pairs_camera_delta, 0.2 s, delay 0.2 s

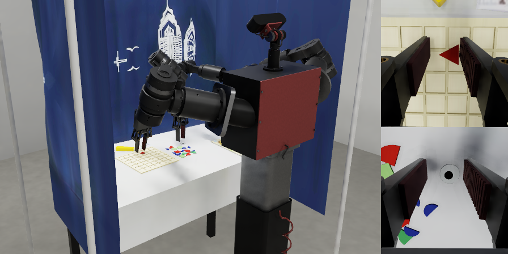R -52 52 2229, -2 94 35, 50 -29 81, 39. L -244 103 2103, -17 84 51, 76 -22 61, 32. Camera 850, 0 -94 -34

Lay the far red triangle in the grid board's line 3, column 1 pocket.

R: position x=+0 y=+0 z=+0 grip=+1 | L: position x=+1 y=+3 z=+1 rotation rx=+0.1 ry=+0.3 rz=-0.3 grip=+1
